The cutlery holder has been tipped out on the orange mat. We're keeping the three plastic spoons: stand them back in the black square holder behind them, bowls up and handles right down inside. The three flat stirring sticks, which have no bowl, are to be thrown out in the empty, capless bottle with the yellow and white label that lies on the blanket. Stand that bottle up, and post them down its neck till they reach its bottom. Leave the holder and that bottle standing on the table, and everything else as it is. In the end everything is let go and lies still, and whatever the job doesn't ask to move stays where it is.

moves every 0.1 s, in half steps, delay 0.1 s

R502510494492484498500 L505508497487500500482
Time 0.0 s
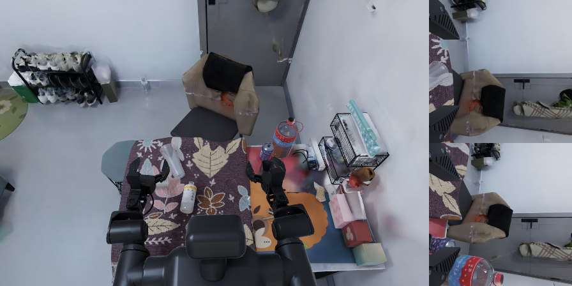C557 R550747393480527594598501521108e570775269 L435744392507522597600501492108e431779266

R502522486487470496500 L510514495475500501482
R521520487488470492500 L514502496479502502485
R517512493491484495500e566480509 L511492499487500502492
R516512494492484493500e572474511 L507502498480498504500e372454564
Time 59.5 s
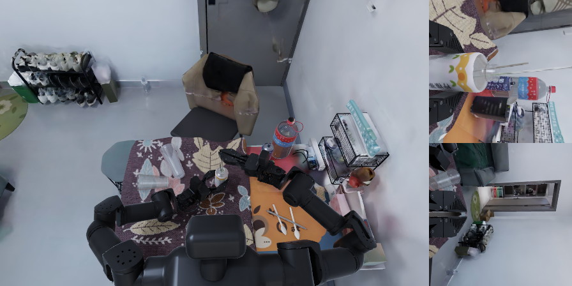C557 R507741392412513547547500588007e620737295 L514795392571526565567500426063e398743316

R509578492
R506554493
R504544495e490524484
R503540497e488524486
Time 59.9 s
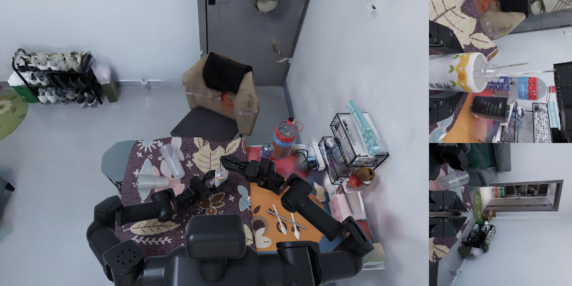C557 R508751391412513546547500588007e619740292 L514795392571526565567500426063e398743316

R505538497
R505532497
R503528497
R503524497
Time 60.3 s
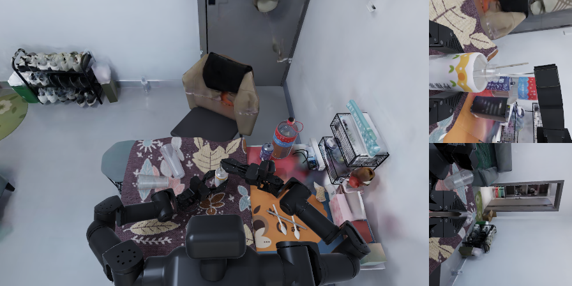C557 R509758391412513546547501588007e617744290 L514795392571526565567500426063e398743316

R501520496
R501522498
R502522499
R503520497
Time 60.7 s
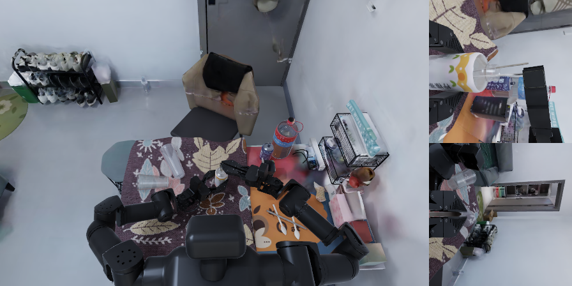C557 R509761391412513546547501588007e617745289 L514795392571526565567500426063e398743316

R501514496
R501510498
R500506500
R501504498
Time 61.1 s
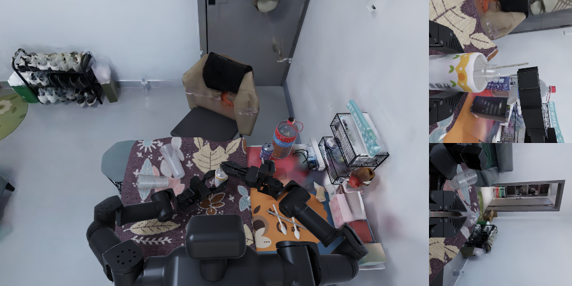C557 R509763390412513546547501588007e617745289 L514795392571526565567500426063e398743316

hold
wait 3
R500502500500500500539
R500500500500500500539
R527500485499500496532
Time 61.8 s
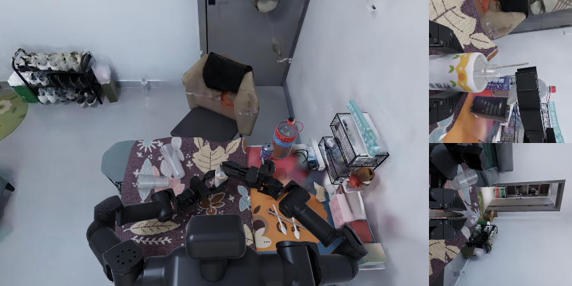C557 R509763390412513546547501588031e618743288 L514795392571526565567500426063e398743316

R552500472498500493514
R564500467497500491500
R539502476495500494500
R529512481491500483500
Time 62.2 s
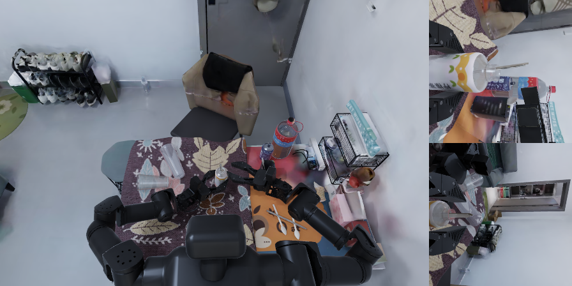C557 R519763385413518546547501588044e625733285 L514795392571526565567500426063e398743316

R529520480486500471500
R531518480486498464500
R527520481483498466500
R525514485485498466500
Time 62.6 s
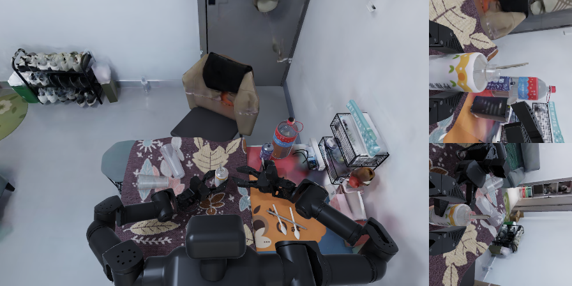C557 R525769380420544541547502588045e629721286 L514795392571526565567500426063e398743316

R525510487487498467500
R527510487487500467500
R527510487487500467500
R525512485486498469500
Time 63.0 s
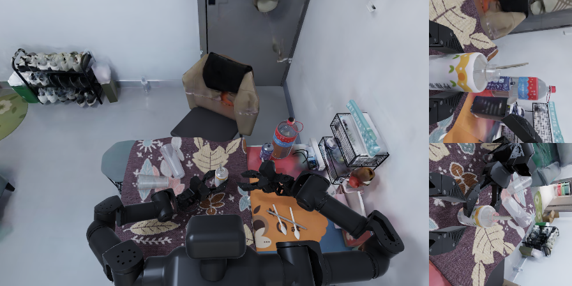C557 R533775376435568534547501588045e629718290 L514795392571526565567500426063e398743316

R526514483486498469500
R532516478484498468500
R534518477486498469500
R539522474486498471500
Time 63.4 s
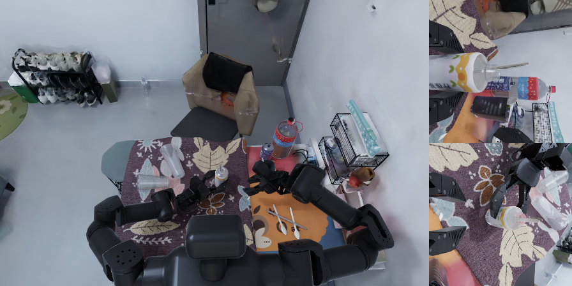C557 R541781370454586523547501588045e625722298 L514795392571526565567500426063e398743316

R542528471486498471500
R524516484493498481500
R524518482493498483500
R542528473490498478500e496480520
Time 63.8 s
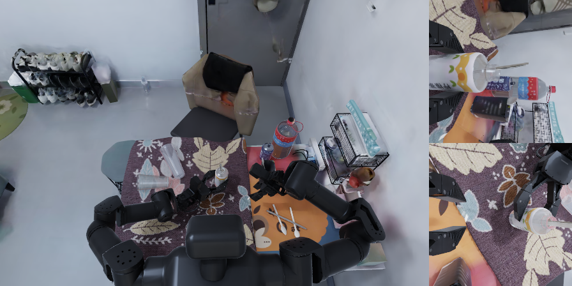C557 R549786365470594515547501588045e622723304 L514795392571526565567500426063e398743316

R538528472490498478500e499476518
R547528475490500476500
R547528475490500478500
R547526475490500478500
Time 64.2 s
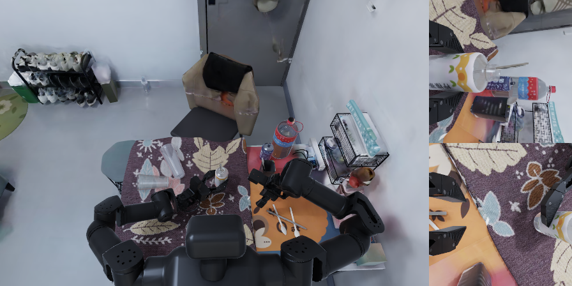C557 R558793358485599507546501589045e622719308 L514795392571526565567500426063e398743316

R531514488494500486500
R520516496497500491500
R518524495498500493500
R514526489496500493500
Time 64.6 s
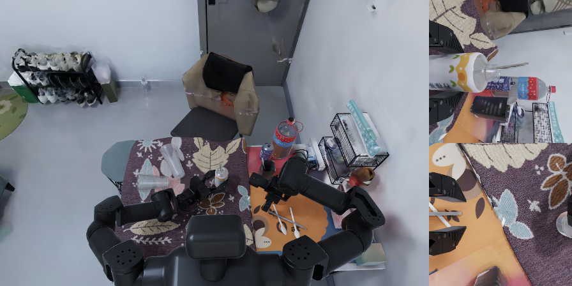C557 R564798355493600503546500589045e621715310 L514795392571526565567500426063e398743316

R511520491497500495500
R507514496499498496500e498486506
R507512498499500496500e500484506
R509510498
